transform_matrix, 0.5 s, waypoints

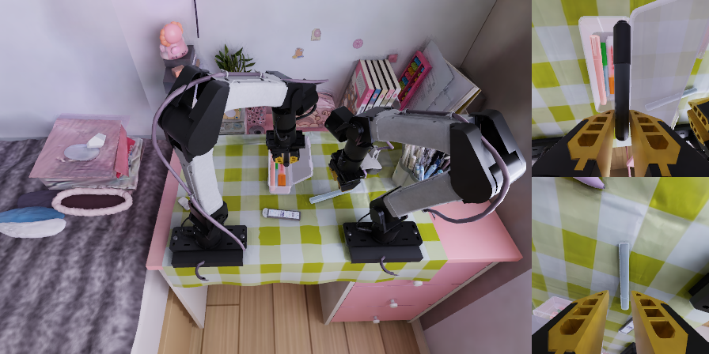R 151 -139 60, 9 6 -99, -95 -29 -11, 26. L 197 16 110, 3 -9 -100, -5 -99 8, 16. Camera -382 90 743, 63 -2 -77, -3 -100 0
right matrix: 0.295 -0.951 0.094 0.151 -0.955 -0.290 0.061 -0.139 -0.031 -0.108 -0.994 0.060; gripper: 0.026
left matrix: 0.998 -0.055 0.029 0.197 -0.052 -0.995 -0.086 0.016 0.034 0.085 -0.996 0.110; gripper: 0.016

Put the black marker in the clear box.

right matrix: 0.311 -0.948 0.063 0.150 -0.950 -0.309 0.041 -0.137 -0.019 -0.073 -0.997 0.034; gripper: 0.034
left matrix: 0.999 -0.047 0.002 0.197 -0.046 -0.998 -0.035 0.017 0.004 0.035 -0.999 0.091; gripper: 0.000
